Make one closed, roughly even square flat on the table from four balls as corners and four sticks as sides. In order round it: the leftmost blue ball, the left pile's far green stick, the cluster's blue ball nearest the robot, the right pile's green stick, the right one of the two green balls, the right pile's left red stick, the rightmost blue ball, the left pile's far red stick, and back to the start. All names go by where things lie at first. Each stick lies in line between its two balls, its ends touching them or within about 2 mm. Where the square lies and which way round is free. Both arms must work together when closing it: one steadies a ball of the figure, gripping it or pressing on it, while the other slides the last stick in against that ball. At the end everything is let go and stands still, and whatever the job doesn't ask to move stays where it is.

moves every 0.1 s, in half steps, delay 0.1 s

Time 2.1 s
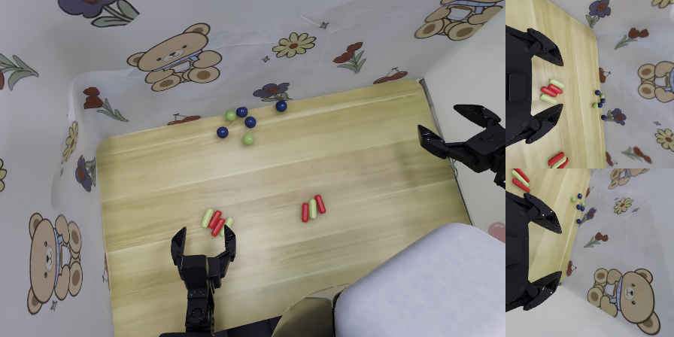C578 R601682322462556574588498547093e652652198 L471719264494557582600501506093e480646132

Re519476501
Re538454502
R501504498e536452503
R503506495
R501504498
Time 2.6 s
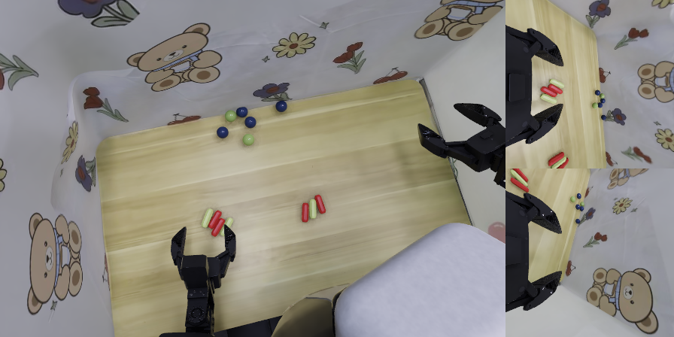C578 R601682323462556574588498547093e657646198 L471719264494557582600501506093e480646132

hold
hold
hold
R492506494498502499500 L496506499494508500484
R484512488 L491512496487514499484
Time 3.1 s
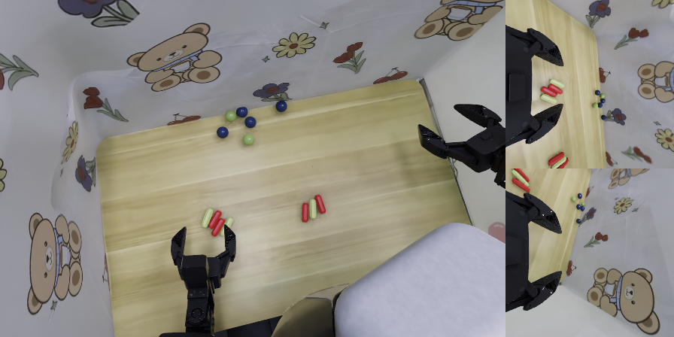C578 R602682322464557574589498545093e657645198 L472720264497559581600501504091e477647133

R462520473493504498492 L482512501484520502461
R453528463489506497492 L480516503480526501469e415514531
R439528458489506497483 L481514507482524503460e416514534
R442530459489508497486 L480510511487522505468
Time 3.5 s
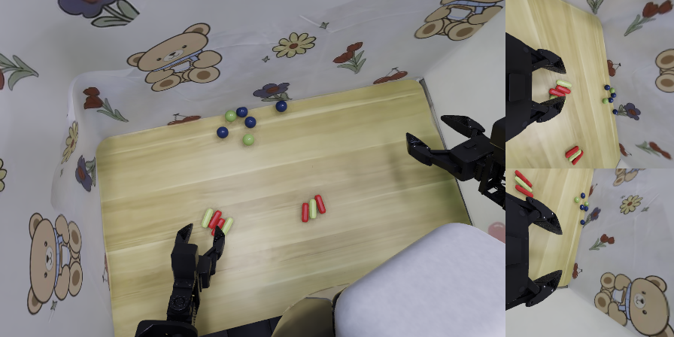C578 R596687317468562572591498542086e655648200 L469724263507569572600500490054e467649137

R439528458489506497491 L489510507488520503478
R442528459486506495483e478538533 L489514507486518504490
R440528460484508496486e470544543 L493516506485518504500
R440528460484510496489 L494514510487520505500
